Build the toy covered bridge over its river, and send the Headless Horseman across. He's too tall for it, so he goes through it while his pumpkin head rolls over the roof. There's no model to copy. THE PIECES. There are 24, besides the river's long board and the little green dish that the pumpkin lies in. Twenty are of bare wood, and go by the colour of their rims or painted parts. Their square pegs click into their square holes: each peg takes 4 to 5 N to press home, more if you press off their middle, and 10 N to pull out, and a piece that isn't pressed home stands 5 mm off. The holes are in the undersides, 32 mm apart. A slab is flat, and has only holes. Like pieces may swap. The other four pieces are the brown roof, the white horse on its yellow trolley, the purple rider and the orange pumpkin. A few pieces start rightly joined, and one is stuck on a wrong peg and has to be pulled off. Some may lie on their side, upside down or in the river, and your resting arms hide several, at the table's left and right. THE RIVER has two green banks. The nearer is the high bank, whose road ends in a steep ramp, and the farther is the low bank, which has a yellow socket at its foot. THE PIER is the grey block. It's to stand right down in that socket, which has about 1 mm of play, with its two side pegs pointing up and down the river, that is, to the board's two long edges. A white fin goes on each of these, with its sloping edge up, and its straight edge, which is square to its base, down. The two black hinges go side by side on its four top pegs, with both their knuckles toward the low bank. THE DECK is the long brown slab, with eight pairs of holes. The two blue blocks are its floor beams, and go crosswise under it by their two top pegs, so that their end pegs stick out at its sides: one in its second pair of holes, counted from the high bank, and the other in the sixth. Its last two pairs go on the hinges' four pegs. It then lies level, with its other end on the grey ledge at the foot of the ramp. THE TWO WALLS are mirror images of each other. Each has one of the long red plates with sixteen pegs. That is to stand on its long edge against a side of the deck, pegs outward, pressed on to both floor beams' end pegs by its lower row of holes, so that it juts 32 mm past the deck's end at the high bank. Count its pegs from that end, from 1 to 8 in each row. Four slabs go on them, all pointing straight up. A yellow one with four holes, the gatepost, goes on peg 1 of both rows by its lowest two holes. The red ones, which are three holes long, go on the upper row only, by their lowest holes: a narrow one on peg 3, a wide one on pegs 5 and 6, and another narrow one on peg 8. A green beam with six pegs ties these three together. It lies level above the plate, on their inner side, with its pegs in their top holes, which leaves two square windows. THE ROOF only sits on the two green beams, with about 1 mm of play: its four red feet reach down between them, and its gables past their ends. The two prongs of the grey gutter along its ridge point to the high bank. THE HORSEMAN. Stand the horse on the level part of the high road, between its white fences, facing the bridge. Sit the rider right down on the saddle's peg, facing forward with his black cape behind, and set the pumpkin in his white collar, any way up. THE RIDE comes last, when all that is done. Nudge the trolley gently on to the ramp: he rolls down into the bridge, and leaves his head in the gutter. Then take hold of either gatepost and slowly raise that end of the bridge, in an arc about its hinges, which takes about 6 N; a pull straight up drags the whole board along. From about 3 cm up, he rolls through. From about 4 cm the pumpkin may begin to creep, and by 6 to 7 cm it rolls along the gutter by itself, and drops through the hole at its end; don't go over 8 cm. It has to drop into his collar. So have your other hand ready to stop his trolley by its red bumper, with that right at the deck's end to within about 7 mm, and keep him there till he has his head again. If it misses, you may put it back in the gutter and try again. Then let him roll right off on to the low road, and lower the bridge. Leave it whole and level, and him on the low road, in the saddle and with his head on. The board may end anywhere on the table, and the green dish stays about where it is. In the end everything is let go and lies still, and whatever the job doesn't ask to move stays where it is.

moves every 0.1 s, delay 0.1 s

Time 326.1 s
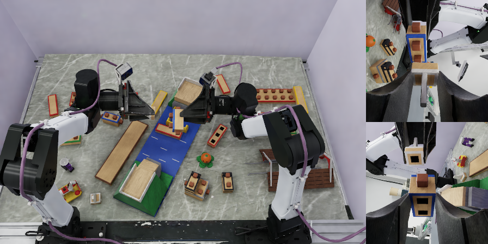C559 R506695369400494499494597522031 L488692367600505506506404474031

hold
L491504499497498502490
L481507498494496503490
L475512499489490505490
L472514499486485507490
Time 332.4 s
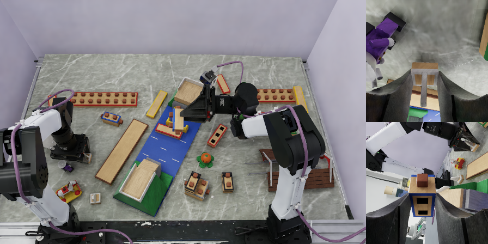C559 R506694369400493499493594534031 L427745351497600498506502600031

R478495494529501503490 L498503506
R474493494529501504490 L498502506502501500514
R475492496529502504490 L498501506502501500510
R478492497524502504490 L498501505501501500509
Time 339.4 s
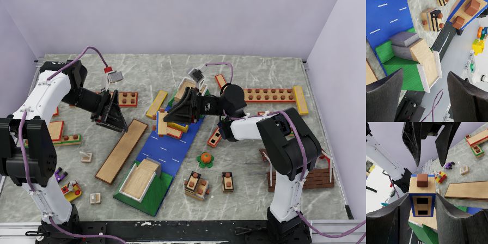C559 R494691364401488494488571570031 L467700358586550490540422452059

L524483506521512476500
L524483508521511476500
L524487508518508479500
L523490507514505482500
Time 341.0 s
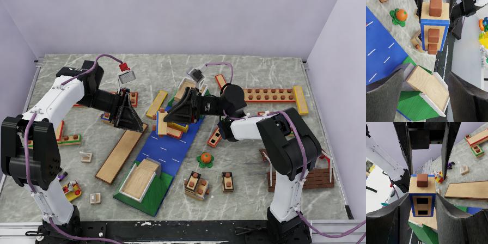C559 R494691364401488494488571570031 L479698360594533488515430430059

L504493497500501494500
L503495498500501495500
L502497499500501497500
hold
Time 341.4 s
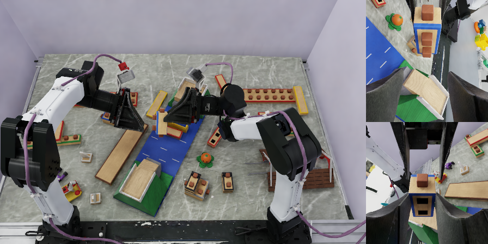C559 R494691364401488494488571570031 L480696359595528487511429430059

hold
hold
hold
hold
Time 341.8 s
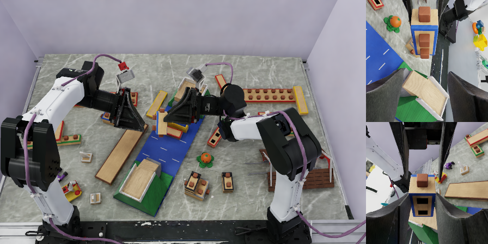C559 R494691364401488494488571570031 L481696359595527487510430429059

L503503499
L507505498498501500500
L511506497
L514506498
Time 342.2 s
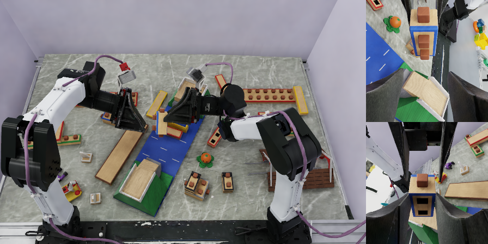C559 R494691364401488494488571570031 L482697358595527485509430429059

L515505499
L516502501
L515500502
L513500504
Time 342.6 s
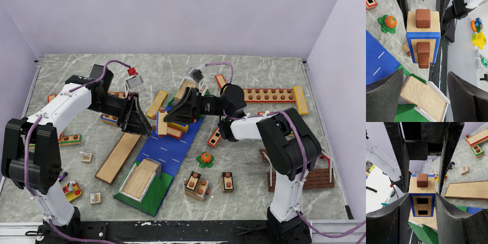C559 R494691364401488494488571570031 L487699356595526484508429430059

L511501505501497501500
L509502505500497501500
L509503505500497501500
L509503505501497502500
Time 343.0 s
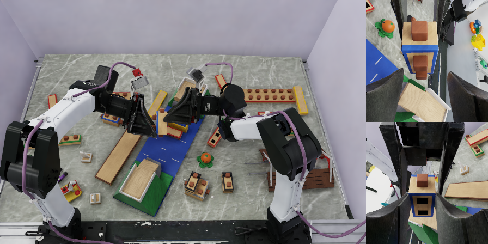C559 R494691364401488494488571570031 L490699356595525483507428431059

L507503505501497502500
L504501505502497502500
L501501506502497502500
L500502506502497503500
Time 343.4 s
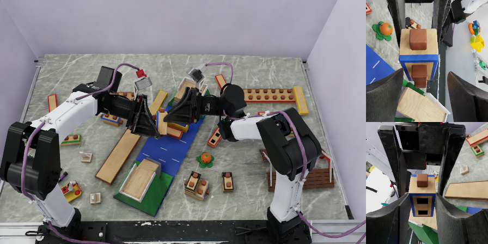C559 R494691364401488494488571570031 L492699356596524483506428431059

L500503506501497503500
L499503505501497503500
L499502505501497503500
L499502503501498502500
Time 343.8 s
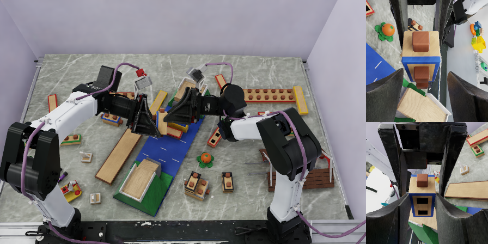C559 R494691364401488494488571570031 L492699357595526485508429431059

L499501502
hold
hold
hold
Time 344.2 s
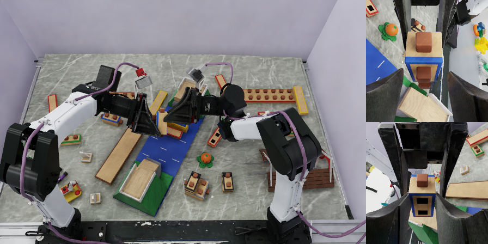C559 R494691364401488494488571570031 L492700357595527486510429430059

hold
L500500500500500500460
L500500500499500500460
L500500500499500500460
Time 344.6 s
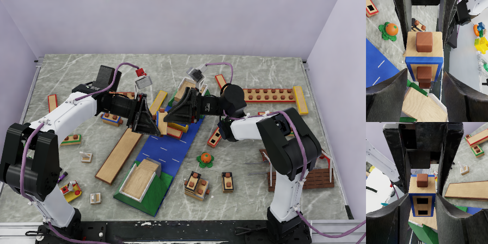C559 R494691364401488494488571570031 L492700357595527486510429430032

L500500500500500500469
L500500500500500500469
L500500500500500500469
hold
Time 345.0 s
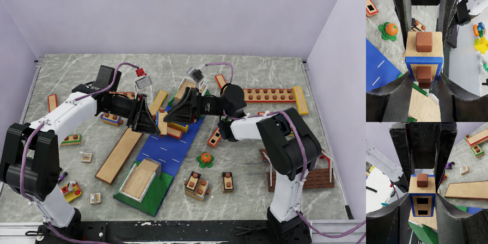C559 R494691364401488494488571570031 L492700357595527486510429430032

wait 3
R500500500500500500523
R500500500500500500523
R500500500500500500522
hold
hold
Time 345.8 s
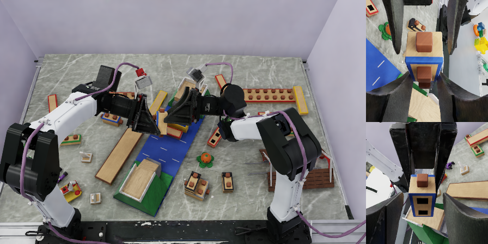C559 R494691364401488494488571569053 L492700357595527486510429430032

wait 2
R509501501
R518502502
R526503502 L494500498499500500490
R531502504 L487499496499501500490
R532501504 L480499497499501502490
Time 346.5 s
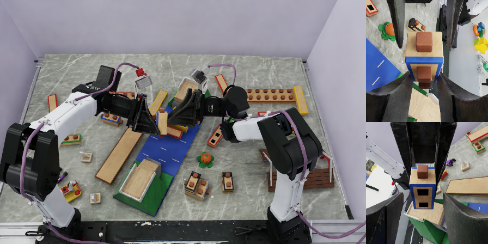C559 R499692364401489494488572568053 L492700356595528485510428431032

R531500502 L477498499500500503490
R522499500 L470501508501499509490
R513499499 L466509512502497516490
R506499500 L460516516501496522490
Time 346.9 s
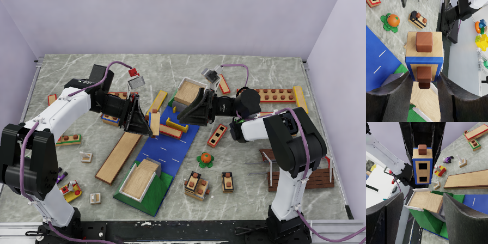C559 R506692364401488494487571570053 L484699358593534488516430430032

R504501500 L456522517501495526490
R504501502 L467519511499497520490
R504501502 L466521512499498521490
R503501503 L463522514499498522490
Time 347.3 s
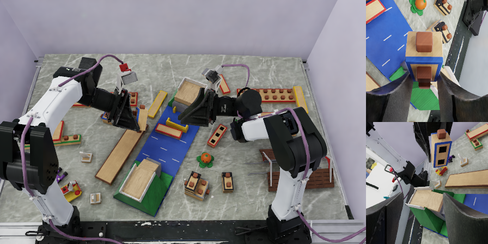C559 R506691364401488493486570570053 L474703362585552494534437430032

R503501503 L457523519500498525490
R502501502 L452524522501497527490
L464519514500499521490
L464520513498500521490
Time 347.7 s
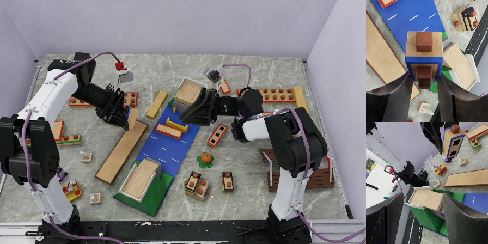C559 R507692364401488494487571570053 L463707367571570498549448431032

L461522513498500523490
L468518512498500518490
L463520513498500520490
L460520514497501522490
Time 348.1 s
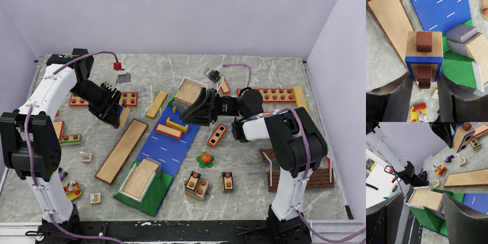C559 R507692364401488494487571570053 L455712371558581498558457431032

L467516513497501518490
L463519513497501520490
L459521512496502522490
L466516510497502518490
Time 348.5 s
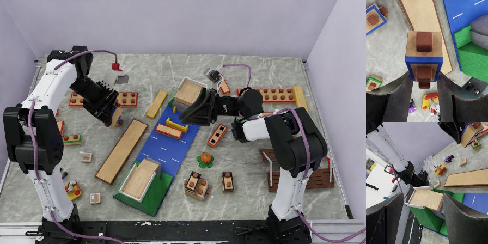C559 R507692364401488494487571570053 L446716375543590497565467432032

L462518513496503520490
L458520513495503523490
L465516512496503519490
L461519511494503520490
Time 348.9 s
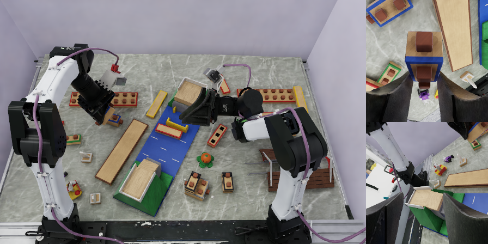C559 R507692364401488494487571570053 L438721380526596496569478431032

L458520510493504522490
L464515510494504518490
L461519510493504520490
L458520509492505522490
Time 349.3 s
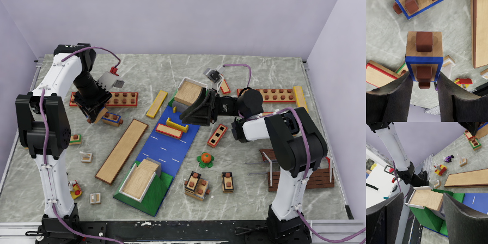C559 R507692364401488494487571570053 L430725383510599492571487430032

L464515508493505519490
L464517509493505518490
L467516508493504517490
L468515510494504516490
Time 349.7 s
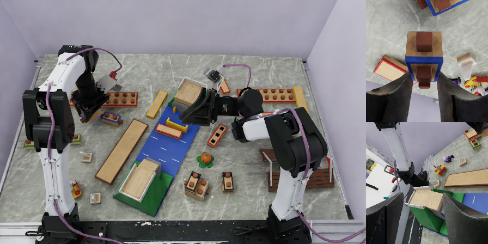C559 R507692364401488494487571570053 L423730387495599489570496428032

L473513506494503513490
L478514501494503509490
L483513499495502506490
L486514499495502505490
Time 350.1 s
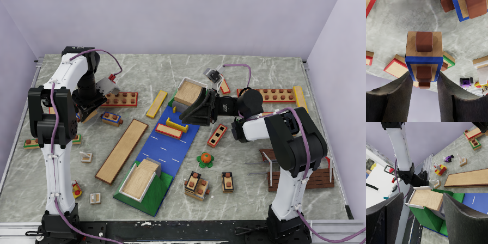C559 R507692364401488494487571570053 L419734389487598487569499428031

L488516499495502504490
L489518498494502504490
L489518497494502504490
L489518496494502504490
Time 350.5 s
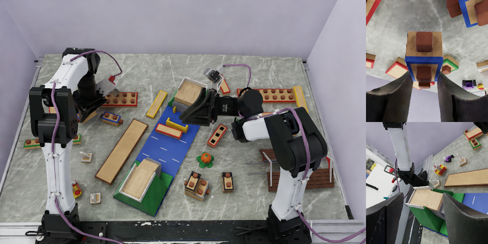C559 R507692364401488494487571570053 L418736390486598486569500427031

L489517496494502504490
L490515495494502503490
L490513494494502503490
L490511494494502503490
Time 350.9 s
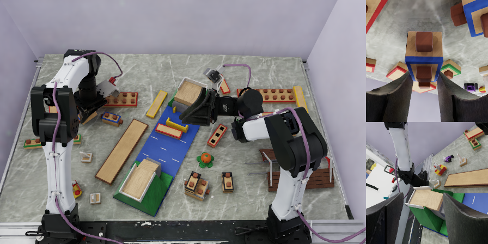C559 R507692364401488494487571570053 L418738390485598486569500427031

L490510493494501503490
L490509493494501503490
L490509493494501503490
L492508493495501503490
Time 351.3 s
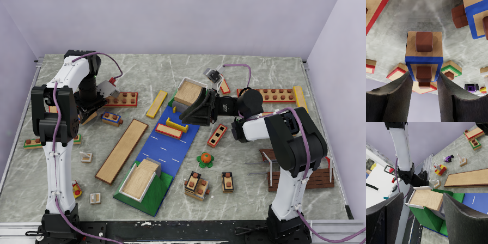C559 R507692364401488494487571570053 L417740390484598485568499427031

L494504494496501502490
L497500496
L500498497
L500499498
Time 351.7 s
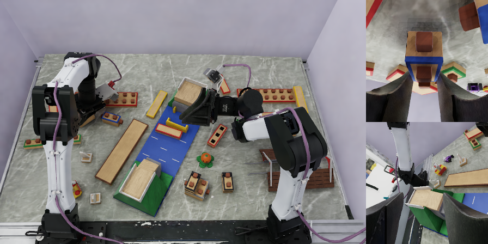C559 R507692364401488494487571570053 L415741389482597482568498426031

hold
hold
hold
hold
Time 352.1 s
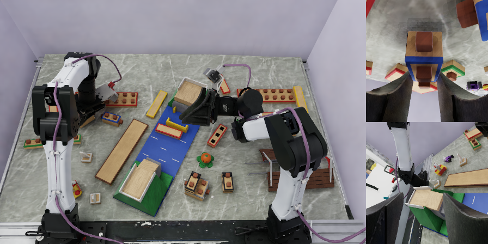C559 R507692364401488494487571570053 L415741388482597481568498426031

hold
L501502500
L502505499501499500490
L502505499
L502507499
L502507501
L502506502
L502504502
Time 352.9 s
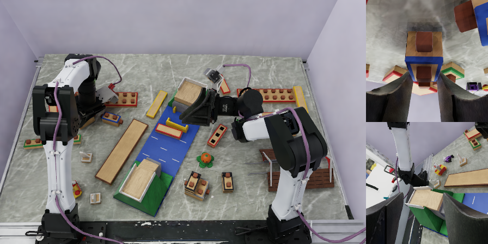C559 R507692364401488494487571570053 L415742388482596480568497426031

L502503502502499500515
L502503502502499500515
L502503502502499500515
L502503502
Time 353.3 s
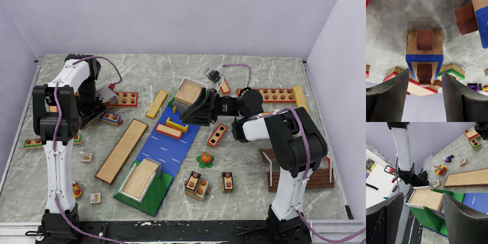C559 R507692364401488494487571570053 L415743388482596481568497426045

L502502501
hold
hold
L501498501
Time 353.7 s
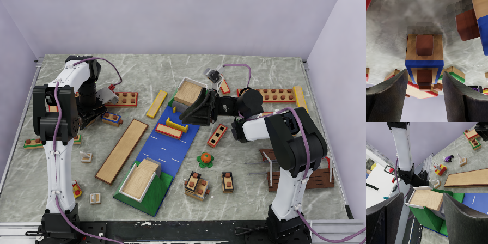C559 R507692364401488494487571570053 L415744388482597481568498427046

L500497501
L500497500
L500497500
L501497500
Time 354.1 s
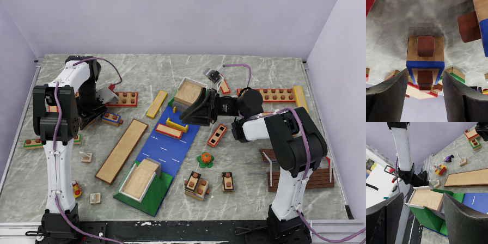C559 R507692364401488494487571570053 L415744388482597481568498427046

L501497500
L500497500
L500497500
L500497500
L500498500
L500498500
L500498500
L501498500
L501498501
L500498501
L500498501
L500498501
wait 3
R509502503499507499500
R519505506497515498500
R530506506495522496500 L501486496499500500500
R537498506498527495500 L503473492498499501500
R538494505500527494500 L505460493500499500500
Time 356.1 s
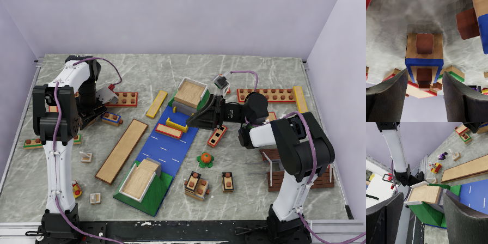C559 R515696364401493510501577563053 L415742387482596480568497427046

R538498504499527492500 L506451497503499500500
R535503504497524491500 L520458499506501499500
R532508503496521490500 L534469500506503498500
R525508503496517491500 L538483499505504498500
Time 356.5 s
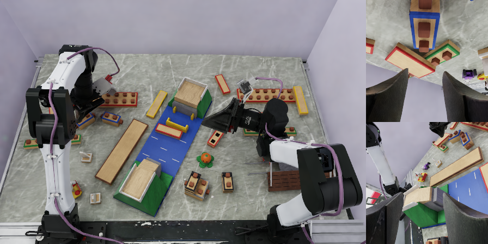C559 R526694364406500534522577560053 L418727387482598487569502427046

R521509501496514491500 L545494498504505497500
R519508500496512491500 L546500497504505497500
R521507499497512491500 L547502495504505496500
R516504499499509493500 L538504498504504497500
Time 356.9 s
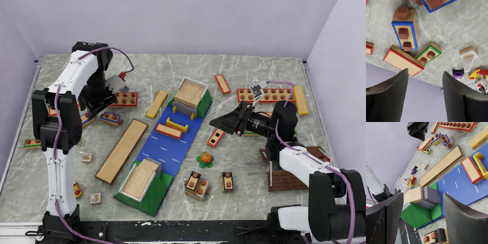C559 R533696365412509547535578552053 L431724386484598491563504422046

R516504498499509493500 L540504498504504496540
R516504497498508493500 L541505497504504496540
R520503497498510492500 L546505495504505495528
R516501498500508493500 L539505496504504496500
